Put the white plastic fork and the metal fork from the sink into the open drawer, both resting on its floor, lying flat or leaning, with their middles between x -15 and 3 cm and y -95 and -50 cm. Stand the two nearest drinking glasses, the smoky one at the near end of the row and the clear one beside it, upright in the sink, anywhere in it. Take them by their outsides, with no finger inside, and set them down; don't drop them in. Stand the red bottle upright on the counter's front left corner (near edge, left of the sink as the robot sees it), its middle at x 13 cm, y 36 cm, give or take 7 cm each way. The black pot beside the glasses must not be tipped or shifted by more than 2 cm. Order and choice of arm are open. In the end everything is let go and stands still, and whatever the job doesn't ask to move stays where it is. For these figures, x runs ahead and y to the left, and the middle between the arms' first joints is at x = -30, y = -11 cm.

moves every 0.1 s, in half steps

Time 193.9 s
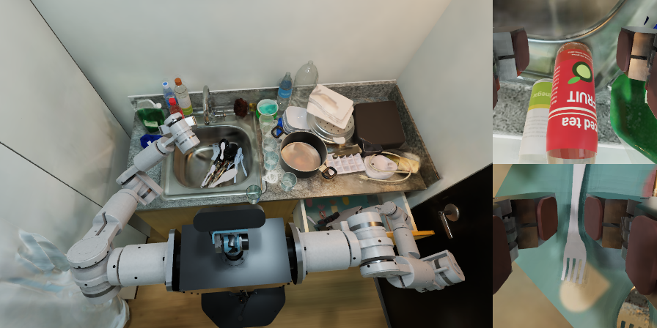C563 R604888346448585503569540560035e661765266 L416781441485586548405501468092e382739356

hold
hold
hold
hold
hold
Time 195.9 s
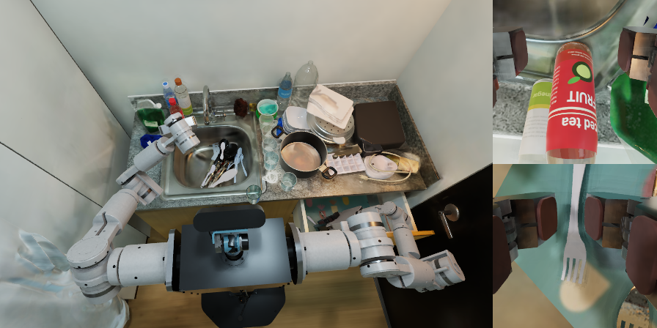C563 R604888346448585503569540560035e661765266 L416781441485586548405501468094e382739356

hold
hold
hold
hold
hold
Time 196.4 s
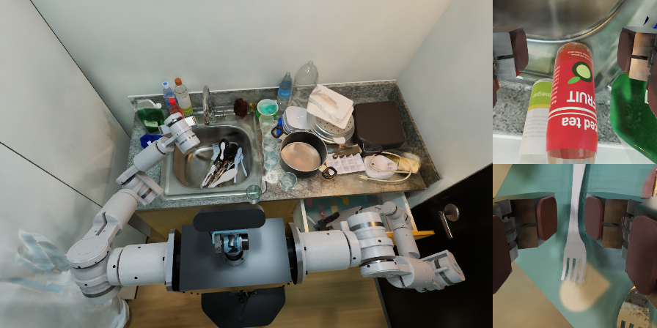C563 R604888346448585503569540560035e661765266 L416781441485586548405501468095e382739356

hold
hold
hold
hold
hold
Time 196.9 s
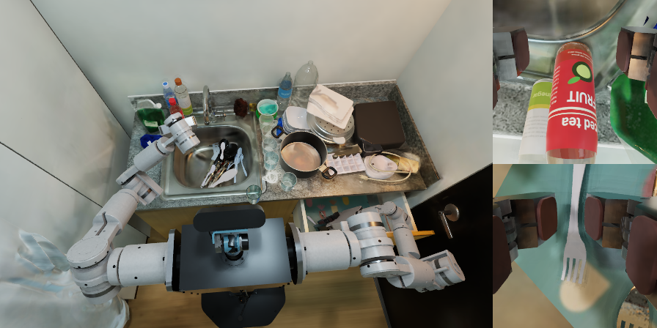C563 R604888346448585503569540560035e661765266 L416781441485586548405501468092e382739356

hold
hold
hold
hold
hold
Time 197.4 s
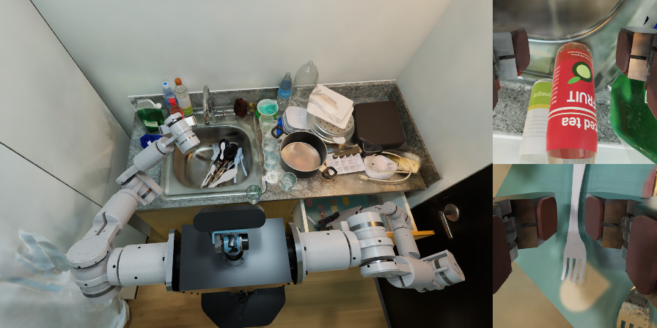C563 R604888346448585503569540560035e661765266 L416781441485586548405501468093e382739356

hold
hold
hold
hold
hold
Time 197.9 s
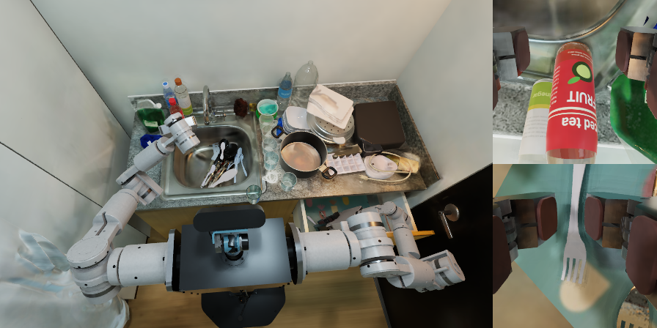C563 R604888346448585503569540560035e661765266 L416781441485586548405501468093e382739356

hold
hold
hold
hold
hold
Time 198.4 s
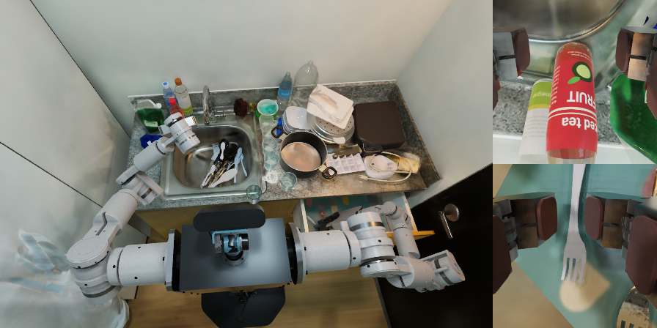C563 R604888346448585503569540560035e661765266 L416781441485586548405501468091e382739356

hold
hold
hold
hold
hold
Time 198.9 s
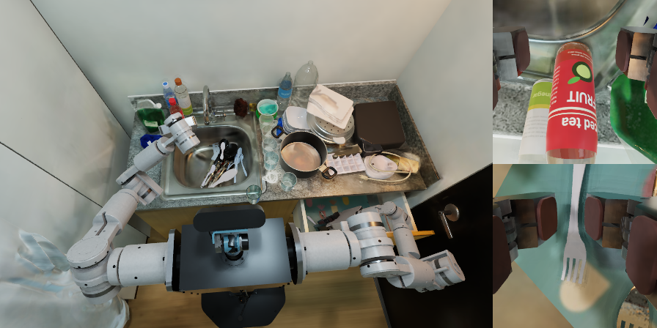C563 R604888346448585503569540560035e661765266 L416781441485586548405501468091e382739356

hold
hold
R504482498 L495502514
R510464497 L490502527
R516450495 L483504537
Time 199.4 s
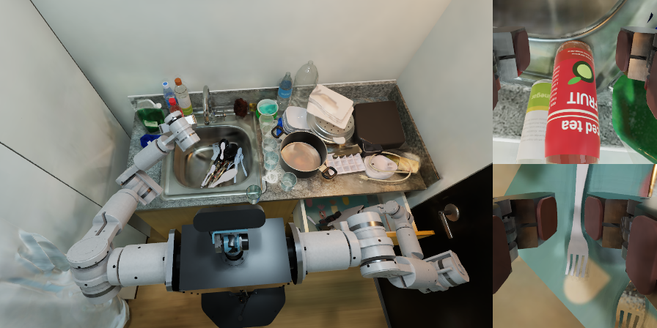C563 R605883346448585504569540560035e664761265 L415783444485587548405501468092e382739356

R516440495 L481504543
R510422495 L483504541
R505408492 L485504539
R505390490 L483504537
R501376490 L483502535
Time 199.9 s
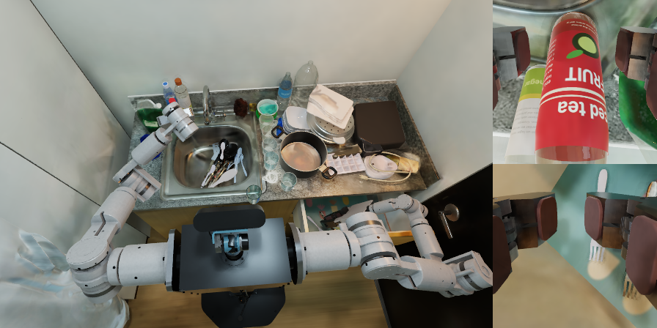C563 R606857345448585504570540560035e672745261 L410784455485586548405501468092e380735357

R501372490e531412486 L485502535
R503372488e523414486 L487504537
R501372490 L488502529
R501372492 L490500521
R501374492 L495500512e512502501
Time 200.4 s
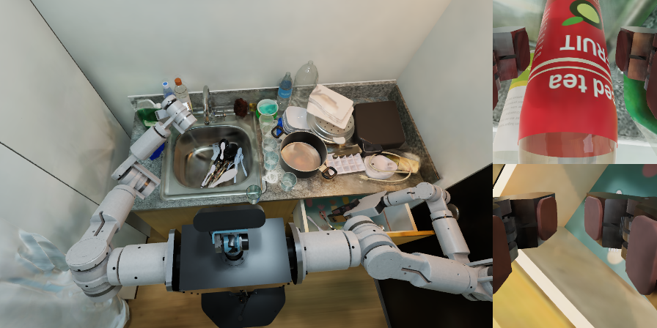C563 R606821342448586504570540560035e678727259 L407784463484586548405501468092e380732358

R498372494 Le512508499
R498370496 L502502500498500500470
R498370498 L500500500500500500467
R498370500
R496370502502502498500
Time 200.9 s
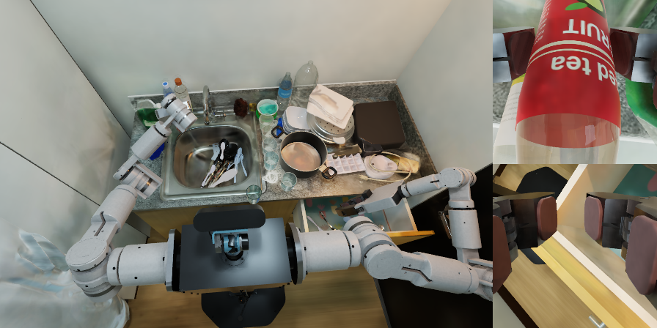C563 R605786340448585503570541559035e679722265 L407784463484586548405501468059e382732358

R485378513497510490500 L500500500500500500505
R474386524493516481500
R463414535490522475540 L500500500500500500505
R455442545488528471540
R457460539488524471516 L500490496
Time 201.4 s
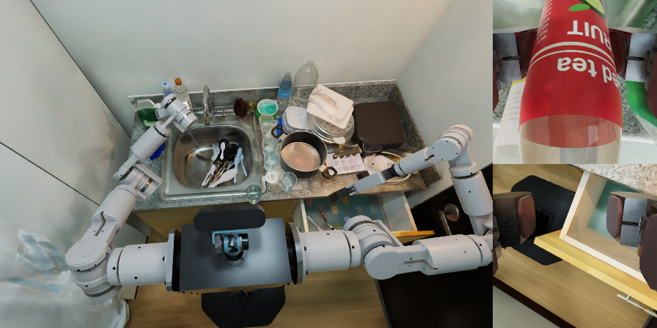C563 R597763348463593505586532539075e683699288 L407784463484586548405501468060e382732358

R461470535488522475505 L501480492e510498501
R470476530490518479500 L505476480e510504499
R474482522491514481500e455408567 L510478469
R483488517495508488500e465434541 L508482471
R491492511497504492500 L506488476
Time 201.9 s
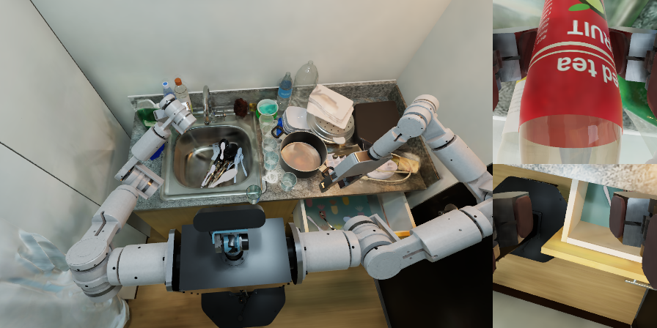C563 R588756355481598500596518522080e673672309 L408778457484586548405500468060e383732358

R494496506 L505494488
hold
hold
hold
L499496488500494500500
L496494476500486500500
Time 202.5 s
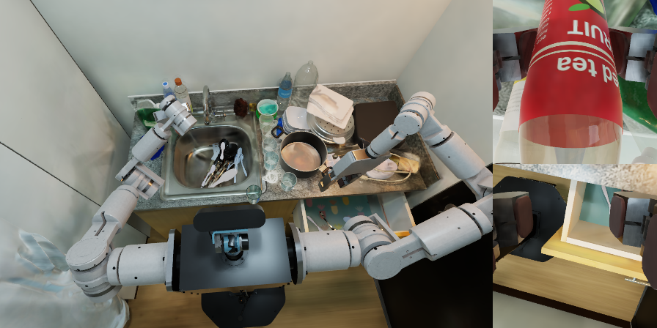C563 R588756355483598500596517522080e672670311 L408777455483587547406501466060e383733358

L495486458500476500500
L492482441500466500500
L489482433500456500500
L481482426500450500500
L475488436500448500500e536474505
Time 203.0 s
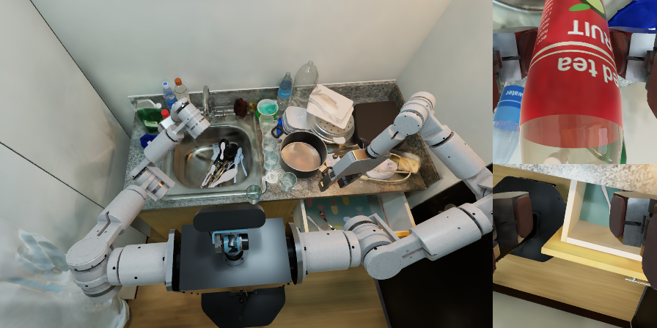C563 R588756355483598500596517522080e672670311 L404774437466587536429501430060e396732358

L468498445500446500500e526470506
L460496449500446502500
L462498449498446500500
L464500449498446500500
L462498447500444500500
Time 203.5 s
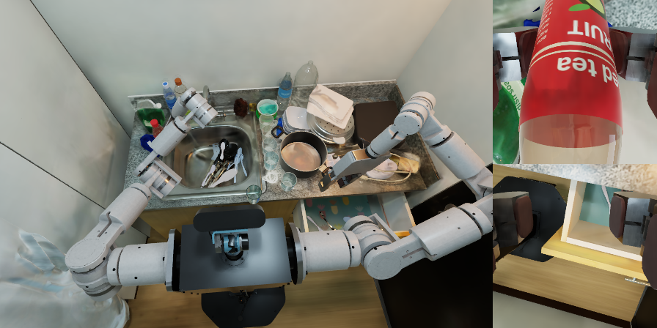C563 R588756355483598500596517522080e672670311 L393774422452587513475500403060e403725359

L462498447500444500500e500464506
L462498449498446500500e489460509
L456496449500446500500
L460498447500444500500
L460500447498444500500
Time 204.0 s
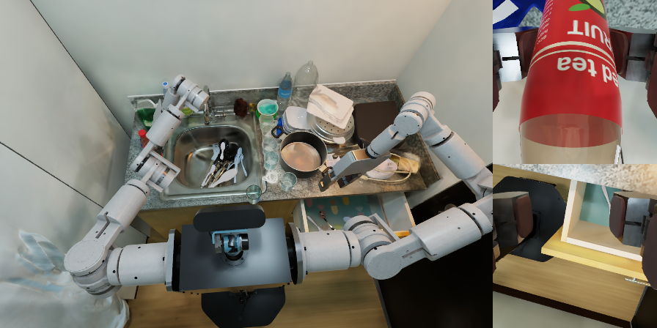C563 R588756355483598500596517522080e672670311 L384774409452587489523500403060e403717360

L458498447500446500500
L458504441500446500500e458486505
L459510433498444500500e446500504
L459512433498450500500
L463516433500454500500
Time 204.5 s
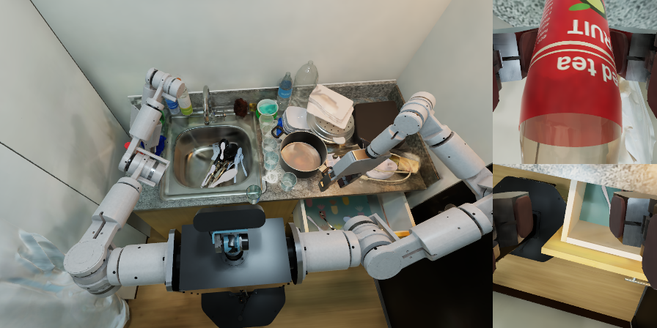C563 R588756355483598500596517522080e672670311 L373774392463586466569501428060e392715361

L470516444500462500500
L474516452500468498500
L482520467500478498500
L489524481500488500500
L497524492
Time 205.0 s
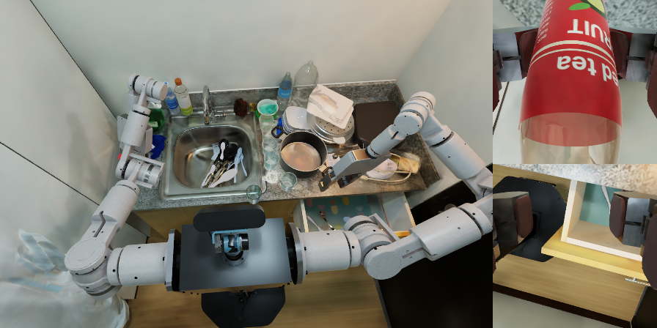C563 R588756355483598500596517522080e672670311 L367779381474587458585501448060e385725359

L500524496e484514497
L500512498e484506499
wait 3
L500502500
L500504500
L500504500
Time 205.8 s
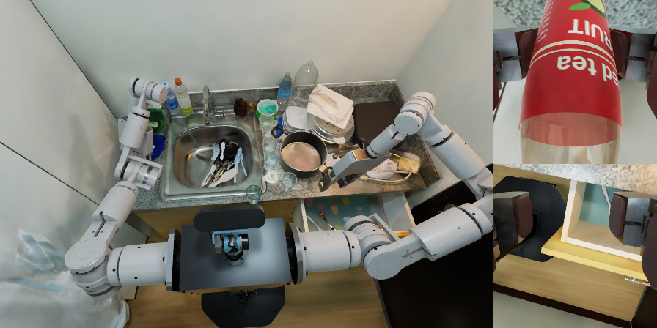C563 R588756355483598500596517521080e672670311 L367782380474587457586500449060e383728359

L500506500
L500506500
L500504500
L500504500
L500506500
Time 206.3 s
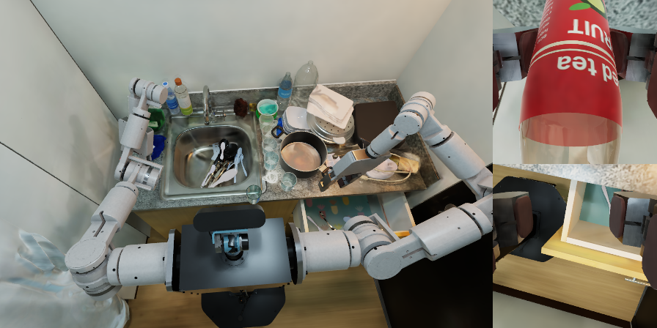C563 R588756355483598500596517521080e672670311 L367783380474587457586500449060e383728358

L500500500
L500500500
hold
hold
R482500499502504500521 L500500500500500500540
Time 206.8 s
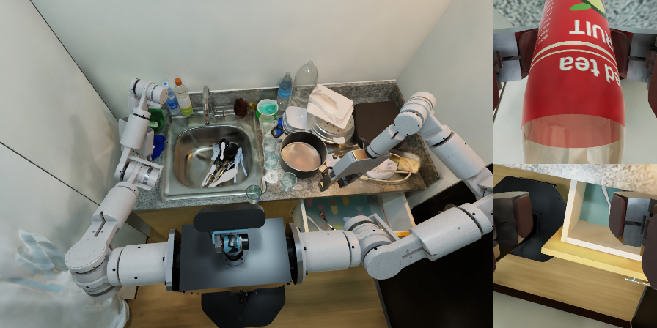C563 R587756356482598500596517520086e670669312 L367784380474587457586500449072e383728358

R464500497504506498521 L500500500500500500540
R436504493506506494506 L500500500500500500515
R412506491509510493500
R398506490509510491500
R388506490511512489500
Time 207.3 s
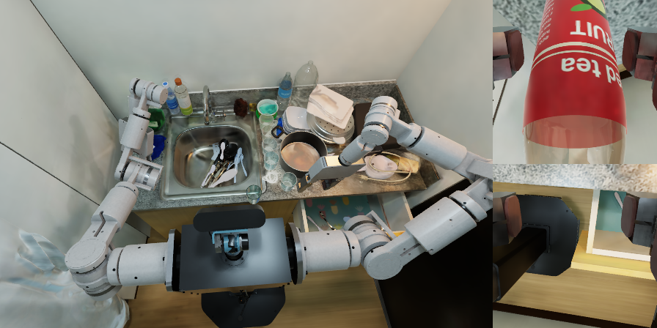C563 R565757354488599508599512509101e656655321 L367784380474587457586500449101e383728359

R386506489511512489500 L509494517504500498500
R386506489511510489500 L520486534508500495500
R386508489511512489500e334410524 L527480544511500493500
R384512491511514489500e321422511 L530476554513500493500
R400518498515518489500 L530476554513498493500e495446510
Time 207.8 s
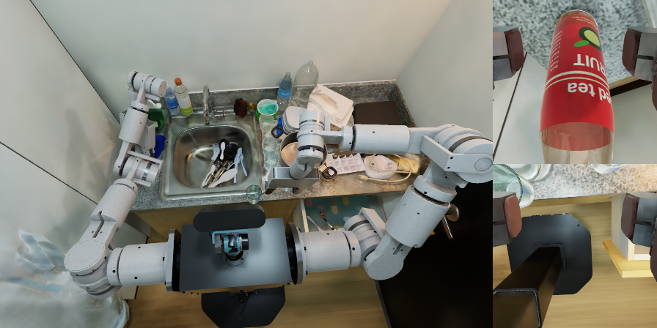C563 R536758351497598518600504497101e619633330 L371781390478590464586501449101e385721360

R411524503517520489500 L530476552513498493500e493448508
R423532510519526491500 L519480540508500497500
R429540517521532492500 L512486525506500498500
R441538518521530492500 L507492513
R449536516521526494500 L502498502
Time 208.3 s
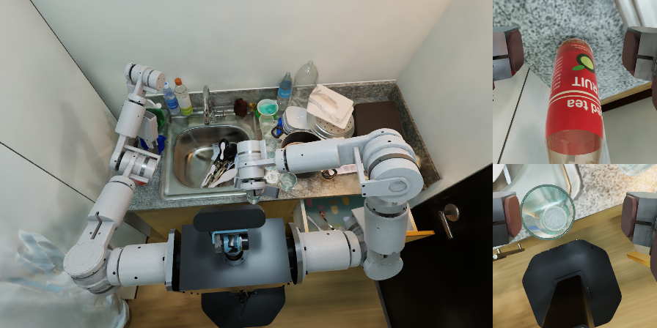C563 R513767355512593535595500467101e573627322 L377777398482594470586501450101e384712361

R461532513517522493500e391528486
R467526512512518495500e414536502
R474520504506512498500
R484512503504506498500 Le488496499
R494506502 Le488496499
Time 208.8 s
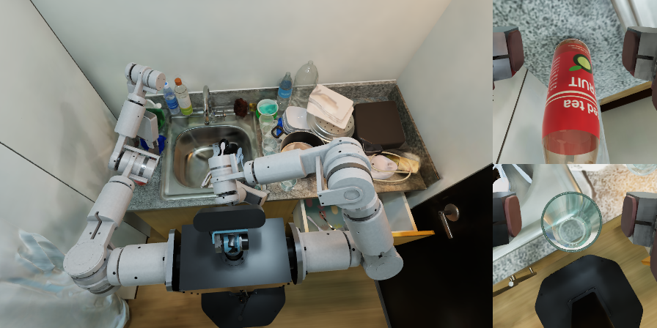C563 R507772358520589541589501455101e555633321 L377777398482594470586500450101e384712361

R496504496e497512520 L496498502
Re499508514
hold
hold
hold
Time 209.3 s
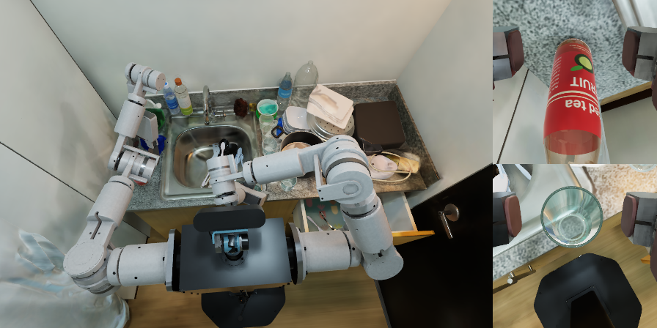C563 R507772357520589541589500455101e554635323 L377777398482594470586501450101e384712361

hold
hold
R502520502
R504538502
R502546498e489570591
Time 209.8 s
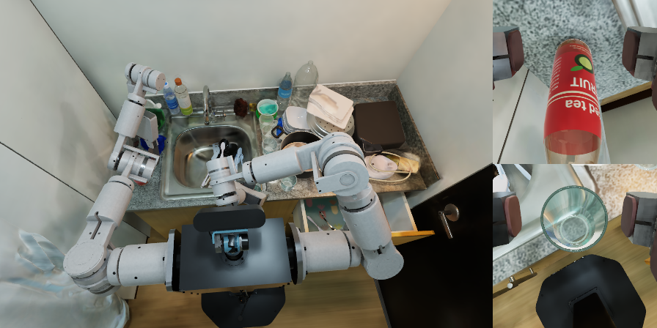C563 R507776359520589541589501454101e554638328 L377777398482594470586501449101e383712361

R500550496e486592603
R497554488
R499552490
R500542494e488606573
R497536492e491600562
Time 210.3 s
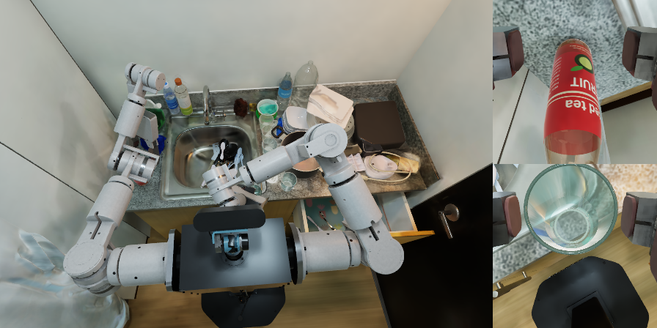C563 R507788359521588542589501455101e551662350 L377777398482594470586501449101e383712361

R497522490
R500506494
R500500500500502500466
R498500500500500500466
hold
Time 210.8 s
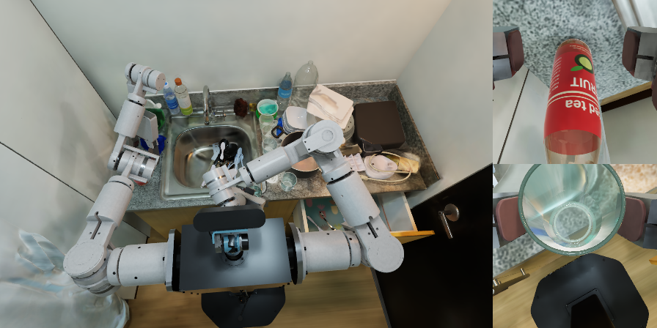C563 R507791358520589541589500454065e550668354 L377777398482594470586501449101e383712361

hold
hold
hold
hold
hold
R500488500
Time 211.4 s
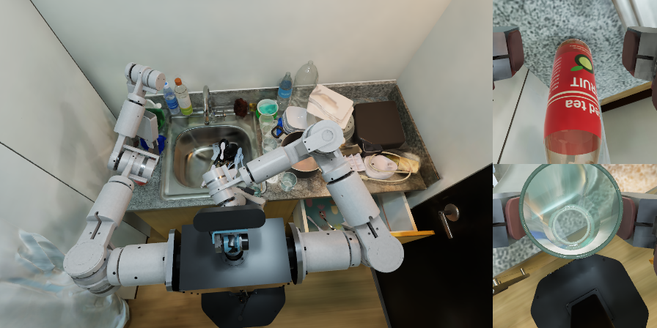C563 R507790358520589541589500455067e551668354 L377777398482594470586501449101e383712361

R500476500
R500462500e506496500
R500452500e508492501
R498436498
R498420500
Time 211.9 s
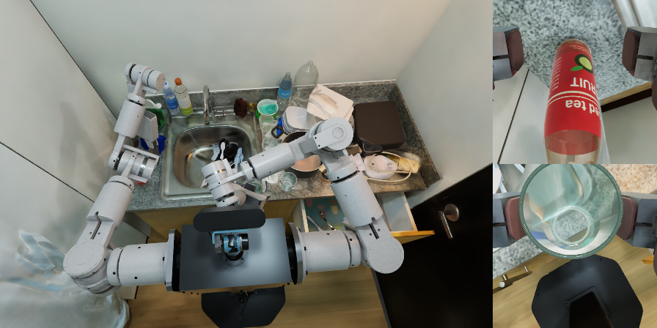C563 R507779358521589541589500455067e553664353 L377777399482594470586501449101e383712361

R498424502
R498432502
R498452502
R498470502
R500486500
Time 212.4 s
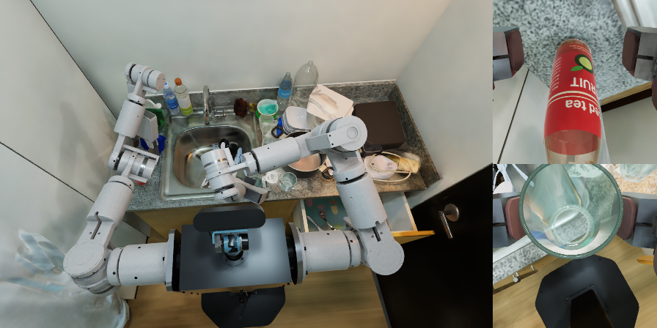C563 R507764358520589541589500455067e556657350 L377777399482594470586501449101e383712361

R500496500
hold
hold
R489500511500494500500
R480500523502488500500
R467502540502478500500
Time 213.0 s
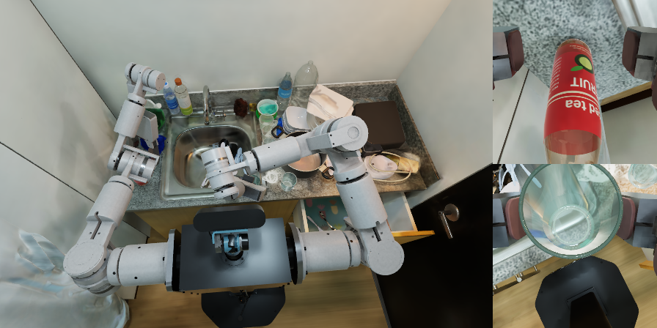C563 R504763362517589543593500462067e557657351 L377777399482594470586501449101e383712361

R456502553502468500500
R443504570504460500500
R432504583504452500500
R429504589504450500500
R429506591504450502500
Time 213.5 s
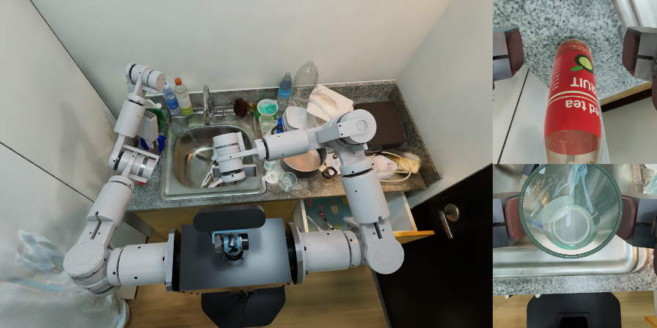C563 R487763380498587549600501501067e564660356 L377777399482594470586501449101e383712361

R427506591504450502500
R429506593504448500500
R429508593504448500500
R429510593502452502500
R429530587500456502500
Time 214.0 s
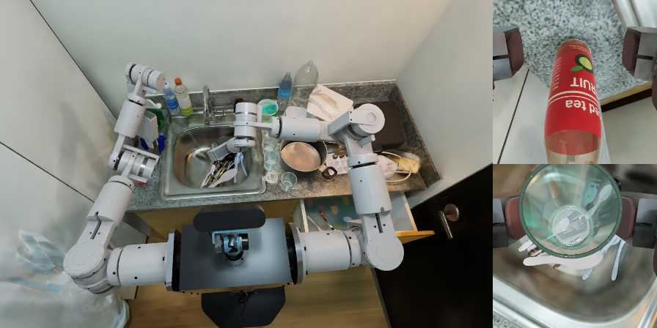C563 R465765405472585546586500551067e578671366 L377777399482594470586501449101e383712361

R432548581500458500500
R435570567498466498500
R439588558496474498500
R443600542496480498500
R449606534496486498500
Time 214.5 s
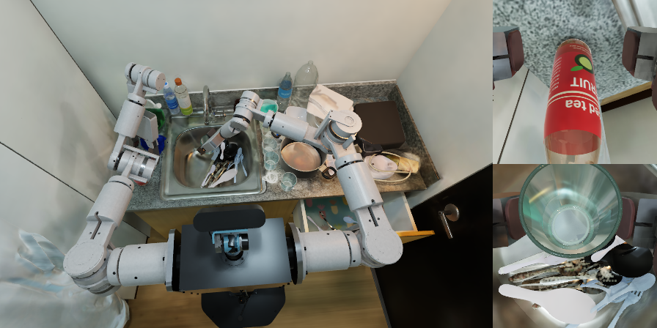C563 R447786426461585534565499576067e571694370 L377777399482594470586501449101e383712361

R452608528494486496500
R452606526494486496500
R458592519496490498500
R467580514496494500500
R479564506498496500500
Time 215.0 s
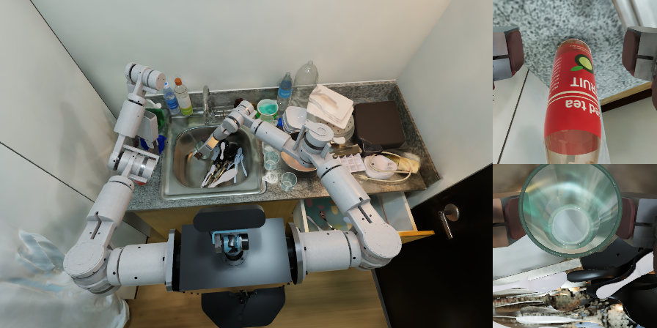C563 R438812433461588528557499582067e556709366 L377777399482594470586501449101e383712361

R488550501498498500500
R492546501
R494544502498498500500e479534486
R496544500e485534489
R496544496
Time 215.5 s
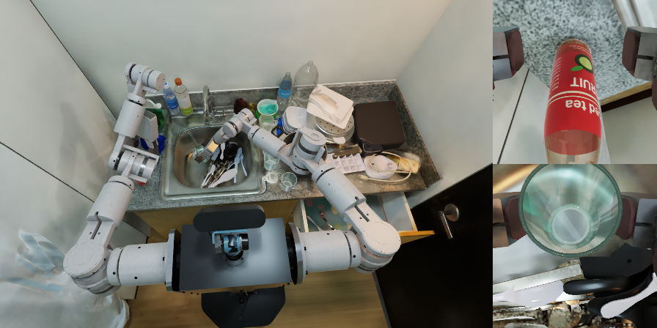C563 R436823434460588527555499584067e551717363 L377777399482594470586501449101e383712361

R498538496
R500530496
R500516498
R500504500
hold
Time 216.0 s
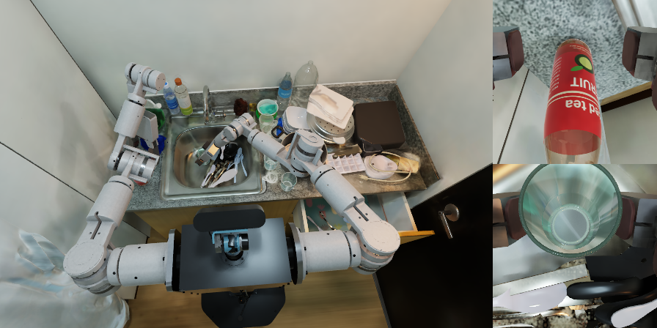C563 R436829433460588526555500584067e550720362 L377777399482594470586501449101e383712361

hold
hold
R498502500
R498504500
hold
R500504500
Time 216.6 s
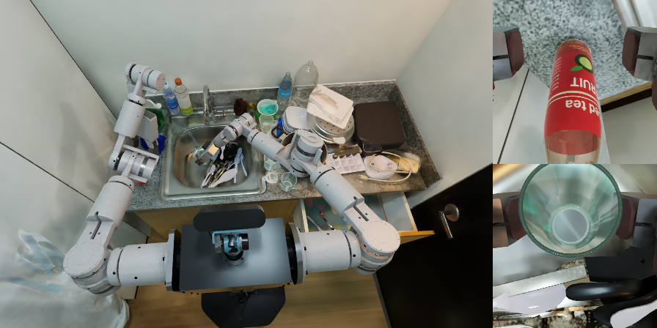C563 R436829433460588526555500584067e550720362 L377777399482594470586501449101e383712361

R500504500
hold
R500504500
R500504500
hold
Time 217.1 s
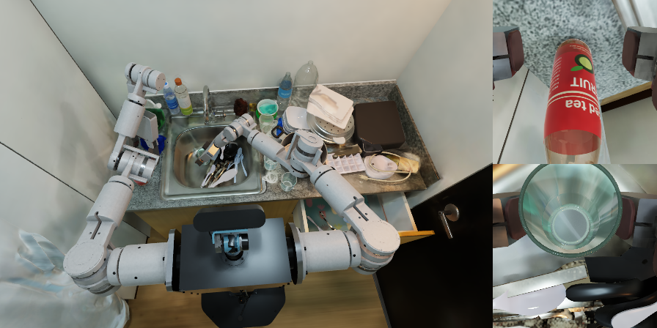C563 R436830433460588526555500584067e550721362 L377777399482594470586501449101e383712361

R500504500
R500506500e498516496
Re498516496
R496502498
R500504500
hold
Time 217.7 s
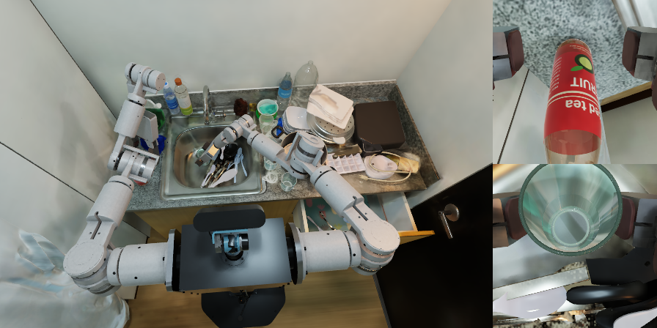C563 R435831433460588526555500584067e550723361 L377777399482594470586501449101e383712361

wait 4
R500498500500500500536
R500498500500500500536
R498500500500500500510
hold
hold
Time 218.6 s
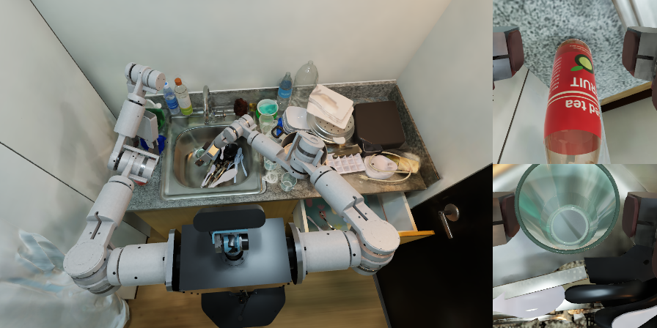C563 R436831433460588526555500584101e550722362 L377777399482594470586501449101e383712361

hold
R504480496
R508462495
R510448495
R513438493
R515434493
